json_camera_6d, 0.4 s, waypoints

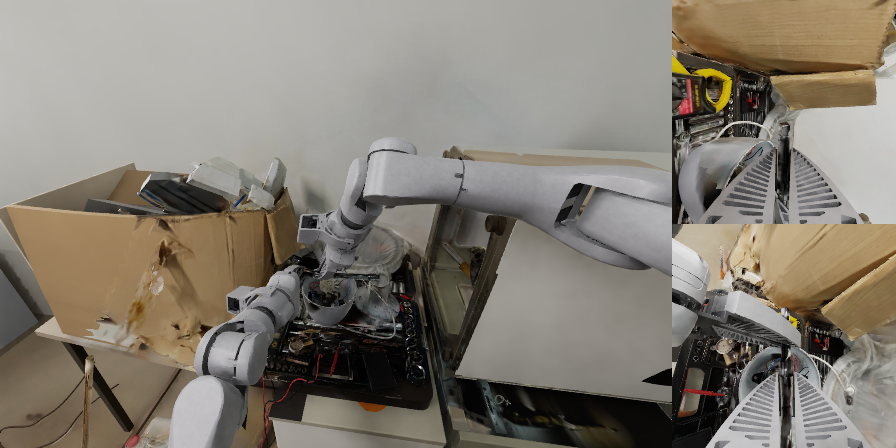R -34 125 700, -28 57 77, 4 -80 60, 17. L -93 130 715, 17 -17 97, 2 -98 -18, 15. Base. Camera 644, 1 -88 -47
{"right": {"position": [-0.034, 0.125, 0.700], "rotation": [-0.960, -0.196, -0.202, 0.036, -0.798, 0.601], "gripper": 0.017}, "left": {"position": [-0.093, 0.130, 0.715], "rotation": [-0.985, -0.048, 0.167, 0.017, -0.984, -0.180], "gripper": 0.015}, "base": [0.000, 0.000, 0.000]}

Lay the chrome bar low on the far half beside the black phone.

{"right": {"position": [-0.036, 0.123, 0.699], "rotation": [-0.959, -0.196, -0.206, 0.034, -0.799, 0.600], "gripper": 0.040}, "left": {"position": [-0.093, 0.130, 0.716], "rotation": [-0.985, -0.048, 0.167, 0.018, -0.984, -0.178], "gripper": 0.000}, "base": [0.000, 0.000, 0.001]}
